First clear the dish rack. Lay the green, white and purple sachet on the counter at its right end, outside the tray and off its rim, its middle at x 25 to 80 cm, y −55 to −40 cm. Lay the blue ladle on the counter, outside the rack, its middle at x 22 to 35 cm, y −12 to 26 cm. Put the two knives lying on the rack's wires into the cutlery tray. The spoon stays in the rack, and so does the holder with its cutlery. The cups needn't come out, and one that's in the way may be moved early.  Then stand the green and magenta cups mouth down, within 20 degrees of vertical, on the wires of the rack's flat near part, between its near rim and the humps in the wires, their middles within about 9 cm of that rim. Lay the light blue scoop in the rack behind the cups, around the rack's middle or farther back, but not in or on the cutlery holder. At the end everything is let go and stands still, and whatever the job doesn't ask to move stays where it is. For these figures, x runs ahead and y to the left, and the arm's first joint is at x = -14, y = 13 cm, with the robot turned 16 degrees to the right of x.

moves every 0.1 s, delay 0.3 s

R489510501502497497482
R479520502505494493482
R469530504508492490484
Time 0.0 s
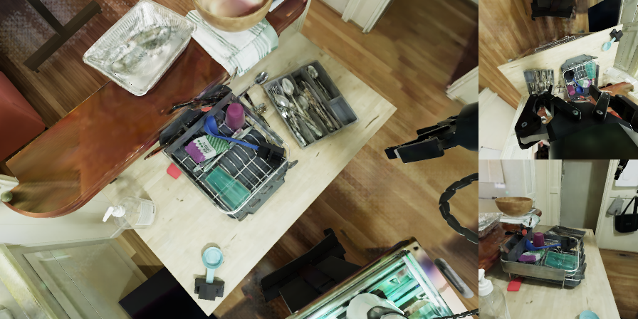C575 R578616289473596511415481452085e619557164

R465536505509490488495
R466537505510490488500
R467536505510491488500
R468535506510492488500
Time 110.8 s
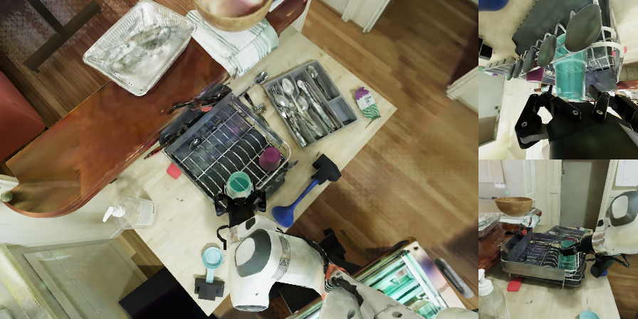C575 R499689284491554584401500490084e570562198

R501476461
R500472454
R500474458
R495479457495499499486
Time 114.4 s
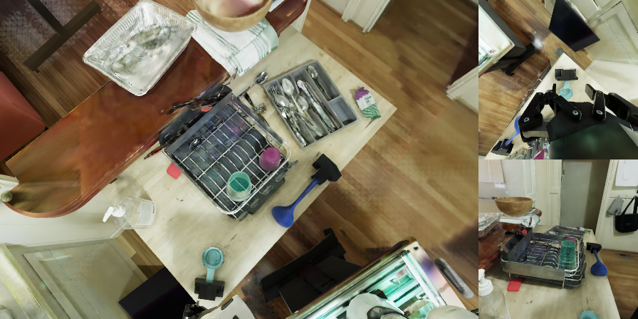C575 R482692196486599502402486511070e582556184

R485517500
R485515500
R485515500
R484514500
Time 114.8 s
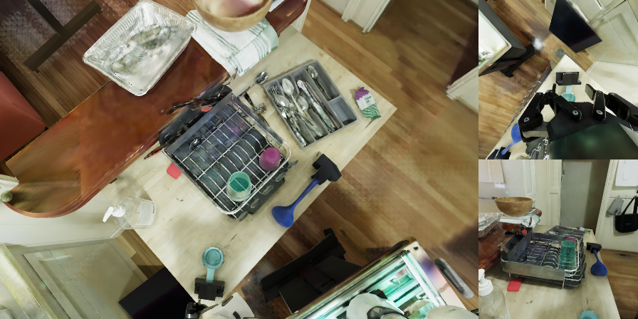C575 R482700195486599501402486511070e575558185

R484515501
R484515501
R484512501
R484509501
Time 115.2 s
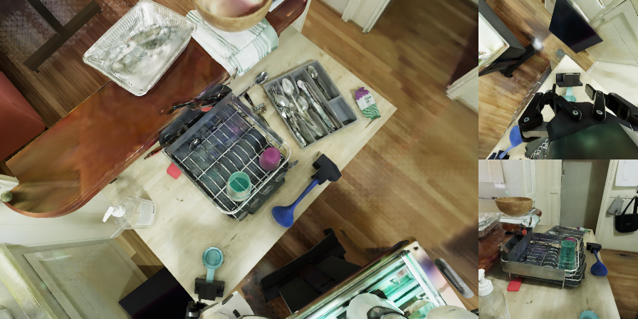C575 R482703195486599501402486511070e573559185

R483506501
R483504501
R486504501
R491504502
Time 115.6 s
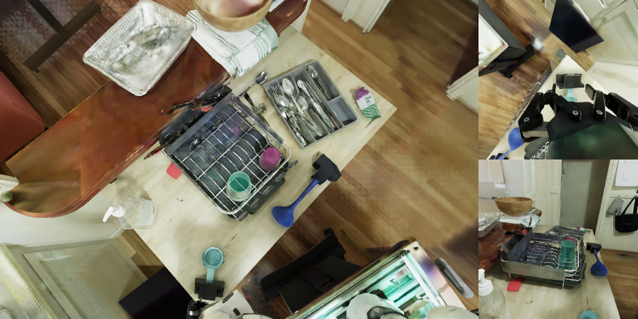C575 R481705195486599501402486511070e571560186

R495503503
R499501503
hold
R502498500
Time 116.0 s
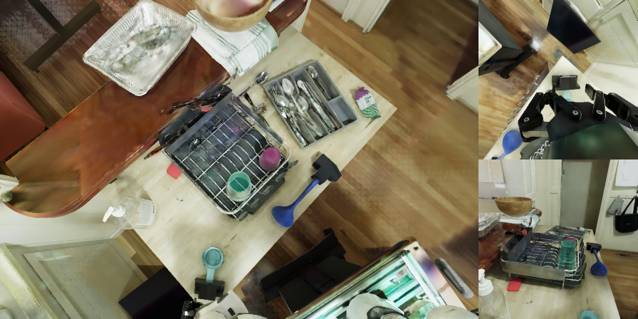C575 R477706195484599501402484510070e568561186

R502498499
R502498499
R502498500
R502498500
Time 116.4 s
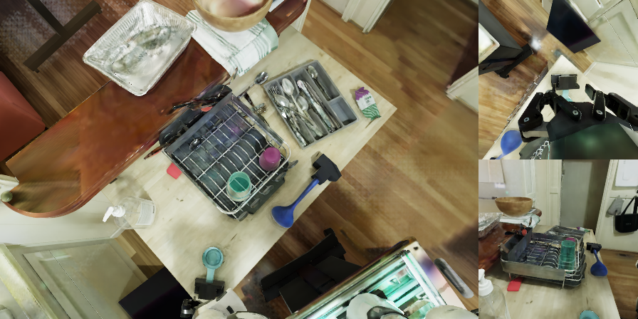C575 R477706196484599501402484510070e567562186

R502498500
R502498500
R502498500
R502508501500502500500
R502518502500503500500
R501528502500503500500
R499534501500503500500
R498534500500503499500
R496531499
R494526499
R492522499
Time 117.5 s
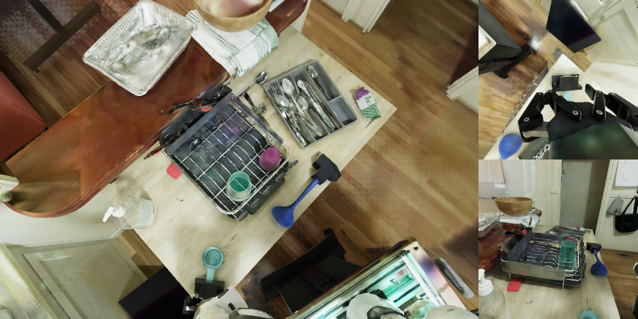C575 R478712197484599501402484511070e563564186

R491520499
R492518499
R492515499
R493515499
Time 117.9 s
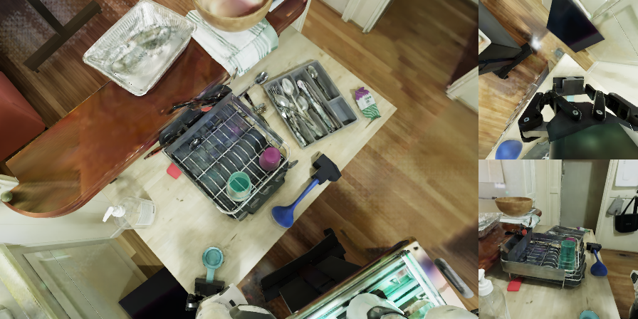C575 R478718197485599502402485511070e559566187

R493516499
R493515499
R494513499
R494511498
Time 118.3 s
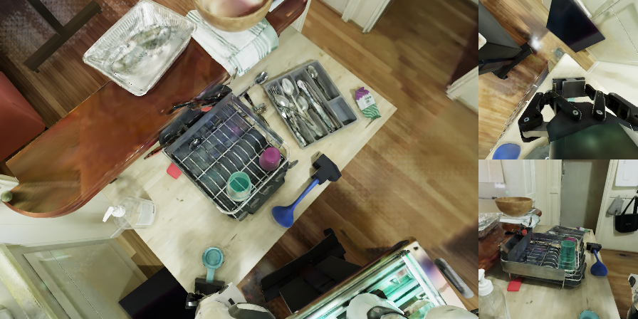C575 R477720197485599502402485511070e557568187

R495511498
R496511498
R496510498
R496508499
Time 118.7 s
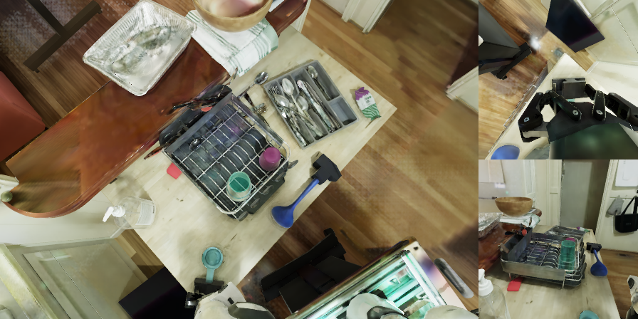C575 R477721197484599502402484511070e555569187

R497505500500501500460
R498502500500501500460
R499499500500500500460
R500498500500500500460
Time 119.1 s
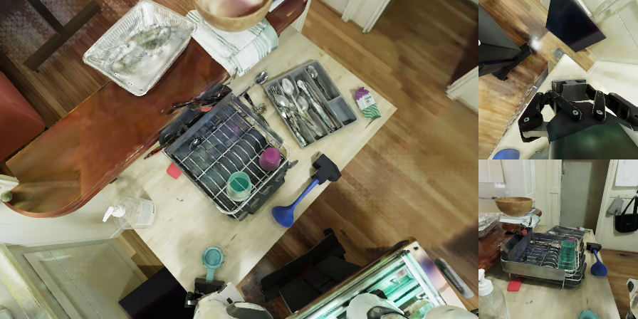C575 R476723196485599502402485513067e554570187

R501498500500499500460
R501498500500499500460
hold
hold
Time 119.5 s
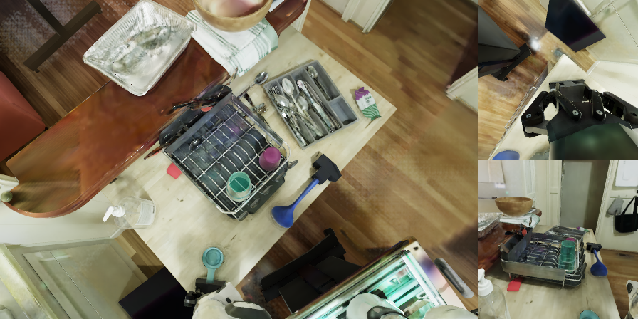C575 R475724196485599502402485514057e553570187

hold
hold
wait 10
R502500500
R502500500
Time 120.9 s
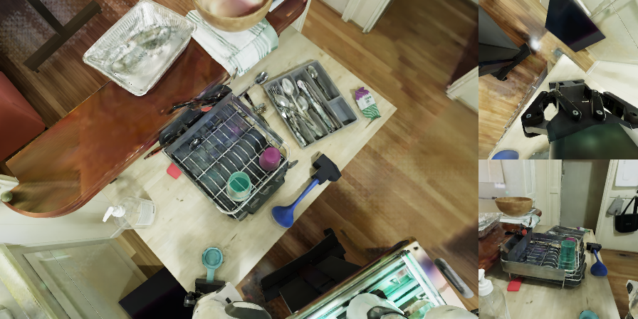C575 R475723196485599502402484513057e553570187

R502501500
R502501500
R502484500
R502468499
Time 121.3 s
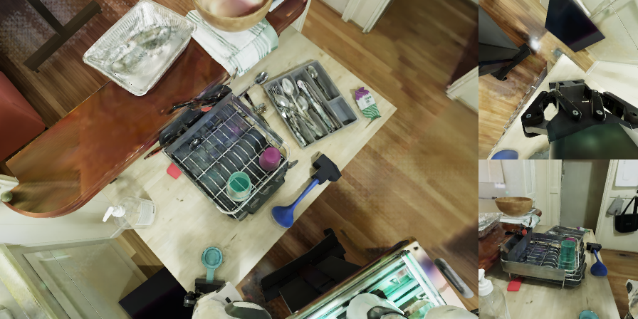C575 R475723196485599502402484513057e555569187

R501449499
R502436499
R503430499
R505429499
R507430500
R507432501
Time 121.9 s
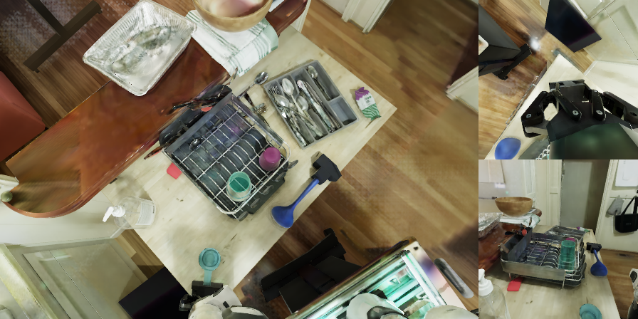C575 R474711197485599502402484513057e562564186

R513437514500502500490
R517442526500504500490
R521455537500504500490
R523466541500505500490
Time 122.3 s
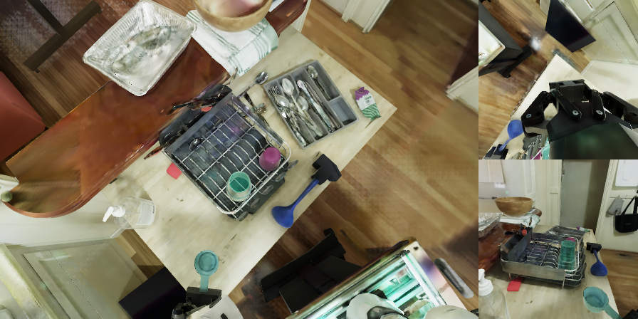C575 R475688197485599502402484513057e580557185

R523475541500504500490
R517485529500503500490
R512486529499503500490
R509486532499504500490
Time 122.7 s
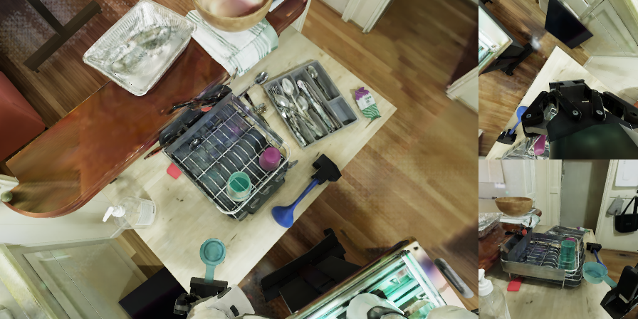C575 R481675209484599503403484517057e591554184

R508484539499505500490
R505487531499504500490
R494490533499504500490
R484493535500505500490
